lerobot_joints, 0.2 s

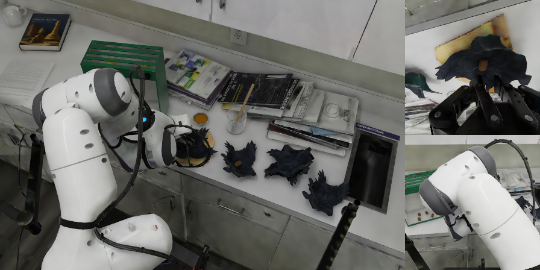R joints 50 53 -27 -128 7 201 39, 577 170 68, 52 -9 -85, 18 98 0, 26. Camera -135 -285 1227, 52 28 -80, 47 -88 0
{"j1.pos": 50.4, "j2.pos": 52.9, "j3.pos": -26.6, "j4.pos": -128.2, "j5.pos": 7.4, "j6.pos": 200.8, "j7.pos": 39.5, "grip.pos": 30}

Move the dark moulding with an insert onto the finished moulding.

{"j1.pos": 33.2, "j2.pos": 42.6, "j3.pos": -16.9, "j4.pos": -127.8, "j5.pos": -2.3, "j6.pos": 191.3, "j7.pos": 37.5, "grip.pos": 41}
